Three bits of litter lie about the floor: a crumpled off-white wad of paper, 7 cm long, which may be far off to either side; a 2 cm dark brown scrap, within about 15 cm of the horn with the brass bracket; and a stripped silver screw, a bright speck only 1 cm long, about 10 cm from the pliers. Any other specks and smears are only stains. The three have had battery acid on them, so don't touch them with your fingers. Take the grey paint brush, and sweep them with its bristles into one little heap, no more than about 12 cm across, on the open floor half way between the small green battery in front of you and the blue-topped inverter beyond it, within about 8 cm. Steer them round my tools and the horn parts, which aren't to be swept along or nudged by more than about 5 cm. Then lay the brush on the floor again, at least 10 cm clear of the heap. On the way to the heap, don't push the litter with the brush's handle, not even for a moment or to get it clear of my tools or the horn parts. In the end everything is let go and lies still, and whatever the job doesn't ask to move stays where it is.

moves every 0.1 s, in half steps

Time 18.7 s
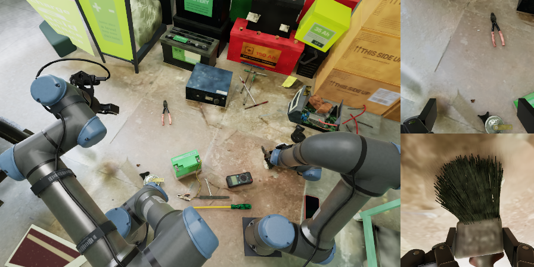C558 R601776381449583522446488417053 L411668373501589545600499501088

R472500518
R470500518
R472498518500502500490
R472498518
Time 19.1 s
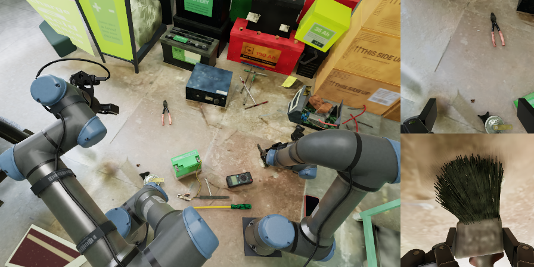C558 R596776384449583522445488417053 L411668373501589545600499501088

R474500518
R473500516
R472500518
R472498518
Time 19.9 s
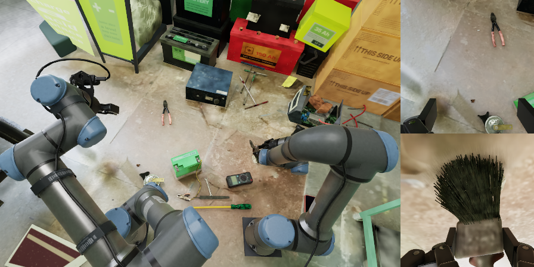C558 R586776390449583522445488417053 L411668373501589545600499501088

R474498520
R472498520
R472498520
R472498520
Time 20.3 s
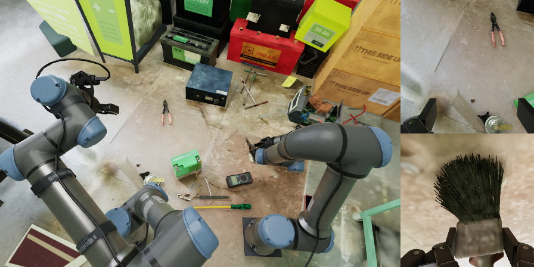C558 R581776393449583522445488417053 L411668373501589545600499501088

R472498520
R472498520
R472498520
R472498522
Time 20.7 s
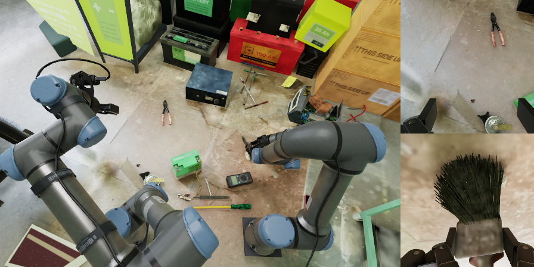C558 R576776396449583522445488417053 L411668373501589545600499501088

R472498522
R472500520
R474498518
R474498520
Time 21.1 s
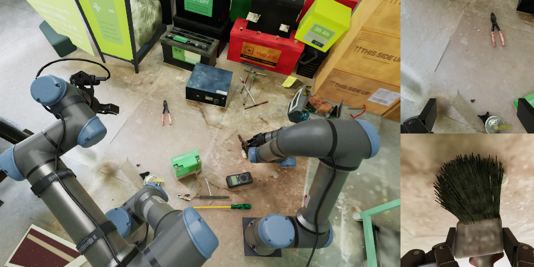C558 R571777399449583522445488417053 L411668373501589545600499501088

R472498520
R470500520
R470498520
R472498522
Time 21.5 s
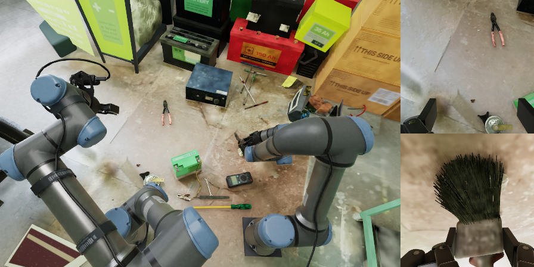C558 R565777402449583522445488417053 L411668373501589545600499501088

R474498520
R474498520
R472498520
R470498520
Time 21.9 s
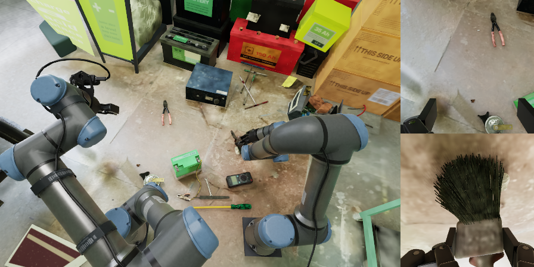C558 R561777405449583522445488417053 L411668373501589545600499501088

R470498520
R472498520
R474498520
R474498520
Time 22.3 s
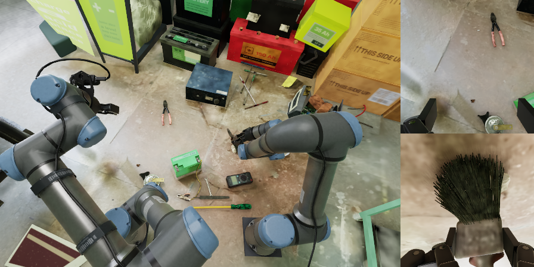C558 R556777408449583522445488417053 L411668373501589545600499501088

R472498520
R470498520
R470498520
R470498520
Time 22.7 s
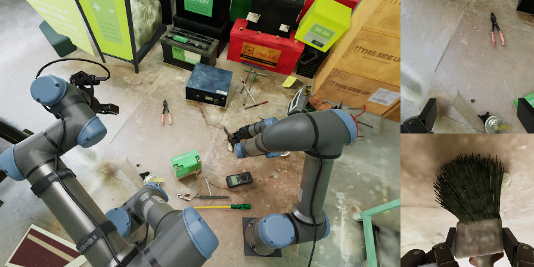C558 R551777411449583522445488417053 L411668373501589545600499501088

R472498520
R472498520
R472498520
R472498520
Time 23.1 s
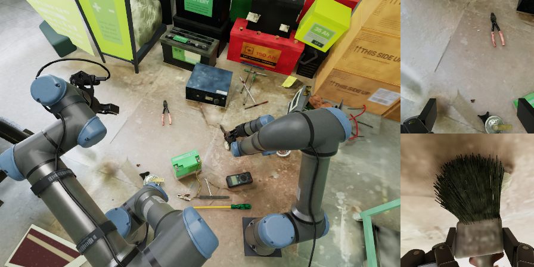C558 R546777414449583522445488417053 L411668373501589545600499501088

R472498520
R472498520
R472500518
R472500518
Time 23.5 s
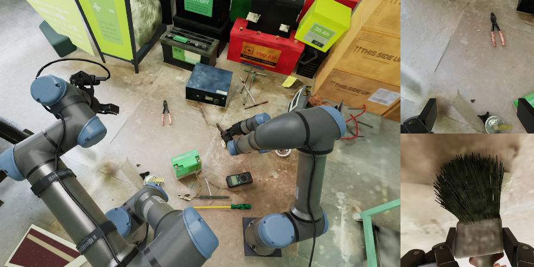C558 R541777417449583523445488417053 L411668373501589545600499501088

R472498520
R470498520
R470498520
R470500520
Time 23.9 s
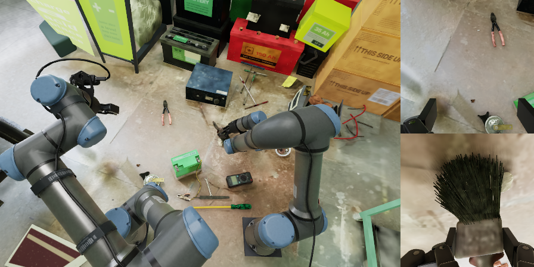C558 R536777420449583523445488417053 L411668373501589545600499501088

R474498518
R474500518
R472498518
R470500520
